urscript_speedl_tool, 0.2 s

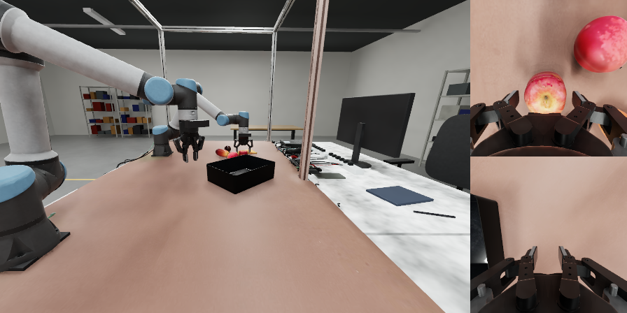R -185 208 744, 0 100 0, -73 0 -68, 35. L 66 342 1387, 0 100 0, -100 0 -8, 85. Camera 400, 0 26 96, 100 -1 0

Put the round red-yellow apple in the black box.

speedl(in_tool([0.030, 0.285, -0.046, 0.00, 0.00, 0.00]), a=5) # right
rq_move(151) # right
speedl(in_tool([-0.002, 0.000, 0.067, 0.01, 0.00, -0.01]), a=5) # left
rq_move(0) # left
